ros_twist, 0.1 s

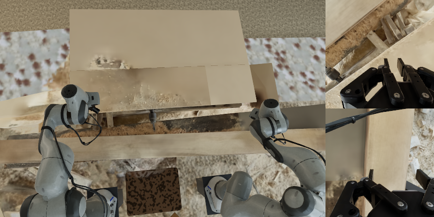R 315 -672 157, -36 -20 -91, -93 0 37, 85. L 553 347 274, 0 0 -100, 64 77 0, 23. Camera 222 -21 1489, 23 -3 -97, -11 -99 1

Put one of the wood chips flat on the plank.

right_twist: {linear: {x: 0.000, y: 0.000, z: 0.000}, angular: {x: 0.00, y: 0.00, z: 0.00}}
right_gripper: {position: 0.085}
left_twist: {linear: {x: 0.065, y: -0.140, z: -0.011}, angular: {x: 0.04, y: -0.02, z: 0.34}}
left_gripper: {position: 0.024}
